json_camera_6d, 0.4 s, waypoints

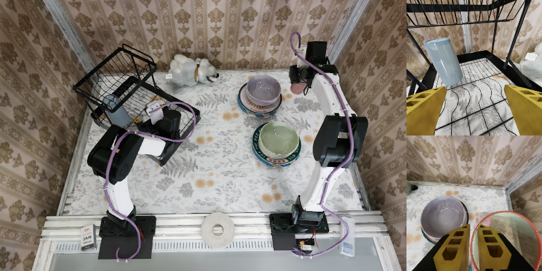R 373 -247 981, 6 -25 97, 99 -8 -9, 9. L -226 -89 1017, -62 -54 57, 77 -54 33, 93. Camera 948, -3 -50 -87
{"right": {"position": [0.373, -0.247, 0.981], "rotation": [-0.101, -0.965, -0.243, 0.993, -0.082, -0.086], "gripper": 0.009}, "left": {"position": [-0.226, -0.089, 1.017], "rotation": [-0.130, -0.641, -0.757, 0.773, -0.543, 0.327], "gripper": 0.093}}

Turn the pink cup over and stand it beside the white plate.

{"right": {"position": [0.404, -0.239, 1.000], "rotation": [0.036, -0.993, -0.109, 0.995, 0.045, -0.087], "gripper": 0.000}, "left": {"position": [-0.264, -0.083, 1.016], "rotation": [-0.109, -0.543, -0.833, 0.630, -0.685, 0.364], "gripper": 0.092}}
